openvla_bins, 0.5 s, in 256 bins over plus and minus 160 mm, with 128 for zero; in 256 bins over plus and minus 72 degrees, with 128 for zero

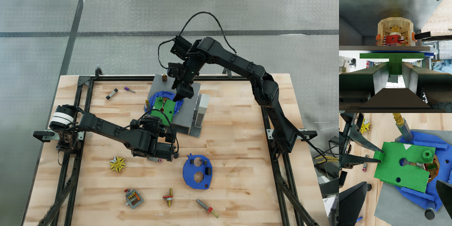R 22 -79 942, -49 66 56, -4 -66 75, 79. L -49 34 978, 22 -55 81, -97 -22 12, 18. Camera 1023, -1 -43 -90

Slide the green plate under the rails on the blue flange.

128 128 128 128 128 128 254 129 122 131 128 128 128 0
